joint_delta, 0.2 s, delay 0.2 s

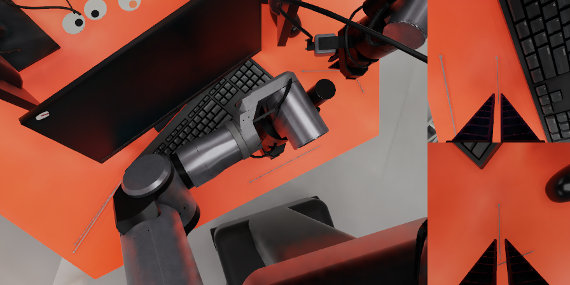R joints -48 -56 53 -90 -71 67 -124, 385 -221 57, 7 23 -97, 96 -28 0, 15. L joints -54 16 -65 -89 46 97 -88, 267 12 31, -3 16 -99, 98 17 0, 11. Camera 203 138 866, 10 -3 -99, -30 -95 0

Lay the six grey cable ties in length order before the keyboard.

R500500500500500500500501 L450526472468560494459500
